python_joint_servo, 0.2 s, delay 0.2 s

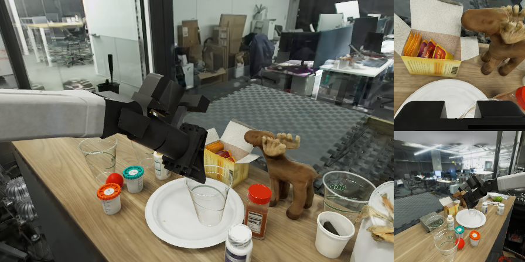R joints 1 140 124 -26 11 -8, 624 -33 88, 74 -19 -65, -5 -97 23, 7. Camera 301 -334 426, 65 62 -45, 69 -72 0
arm.servo_j([0.010, 2.436, 2.161, -0.446, 0.199, -0.134])
arm.gripper.move(0.007)

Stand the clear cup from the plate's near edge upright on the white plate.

arm.servo_j([0.004, 2.453, 2.176, -0.481, 0.200, -0.130])
arm.gripper.move(0.004)
